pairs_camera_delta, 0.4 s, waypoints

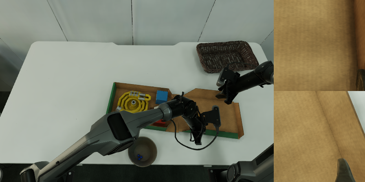R 387 8 772, -28 32 90, 49 -76 42, 36. L 282 175 715, 53 56 64, -14 80 -58, 2. Camera 750, 0 -49 -87

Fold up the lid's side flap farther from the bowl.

R: position x=-2 y=+18 z=-6 rotation rx=+1.6 ry=-0.3 rz=+0.6 grip=-6 | L: position x=+0 y=-2 z=+1 rotation rx=+0.1 ry=-0.1 rz=-1.1 grip=-2
